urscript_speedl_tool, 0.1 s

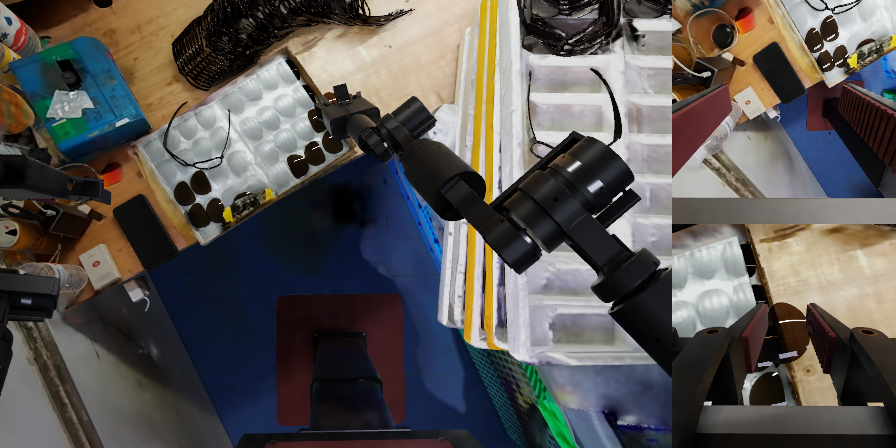R 2 1059 401, -20 82 54, 96 5 29, 35. L -427 833 137, 3 100 0, 100 -3 -1, 86. Camera 1141, 1 99 11, 100 -1 0

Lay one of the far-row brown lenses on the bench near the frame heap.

speedl(in_tool([0.022, 0.043, 0.005, -0.03, 0.06, 0.05]), a=5) # right
rq_move(157) # right
speedl(in_tool([0.000, 0.000, 0.000, 0.00, 0.00, 0.00]), a=5) # left
rq_move(0) # left
